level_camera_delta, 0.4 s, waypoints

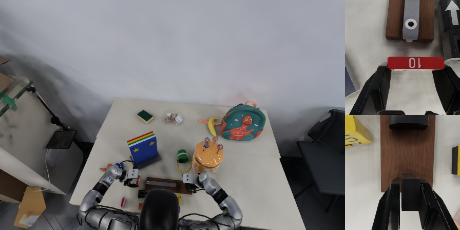R 122 999 323, -42 90 4, 9 0 100, 14. L -169 1003 347, 65 76 -4, -4 -2 -100, 45. Camera 1030, 2 77 64, 100 -3 0

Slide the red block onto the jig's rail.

R500500500500500500486 L517500502501505500455
